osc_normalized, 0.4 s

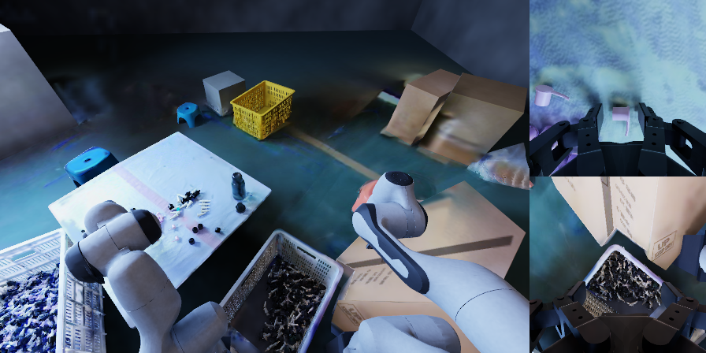R 326 -299 311, 0 -3 -100, -100 -5 0, 85. L 458 722 21, 0 0 -100, -55 83 0, 41. Camera -89 80 1114, 67 -1 -74, -2 -100 -1

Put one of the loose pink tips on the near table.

[0.000, 0.000, 0.000, 0.000, 0.000, 0.000, -1.00, 0.001, 0.000, -0.002, 0.000, 0.000, 0.000, 0.05]
